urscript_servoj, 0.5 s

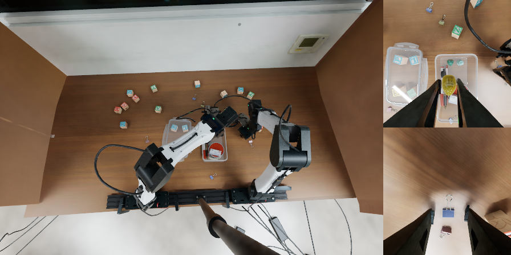R joints -5 109 61 -42 0 -34, 315 -273 14, -1 0 -100, 50 -86 0, 51. L joints -52 113 93 -55 -17 -46, 309 -66 143, 38 -2 -92, -4 -100 0, 26. Camera 15 41 918, 36 -2 -93, -5 -100 0
servoj([-0.0827, 1.9013, 1.0626, -0.7289, 0.0054, -0.5957]) # right
rq_move(120) # right
servoj([-0.9094, 1.9661, 1.6158, -0.9551, -0.3020, -0.8097]) # left
rq_move(187) # left

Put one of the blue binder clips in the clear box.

rq_move(118) # right
servoj([-0.9714, 2.1023, 1.6394, -0.8624, -0.3561, -0.9364]) # left
rq_move(216) # left
